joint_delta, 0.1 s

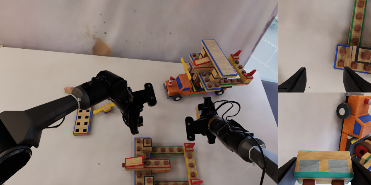R joints 14 93 -44 -37 2 -58, 394 -225 117, 69 10 -72, 69 23 69, 63. L joints -36 106 -86 -11 57 42, 328 11 160, 15 -29 -95, -96 -29 -6, 49. Camera 2 -36 733, 60 8 -79, 13 -99 0

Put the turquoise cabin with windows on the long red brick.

R494491526457543431459 L500500500500500500501
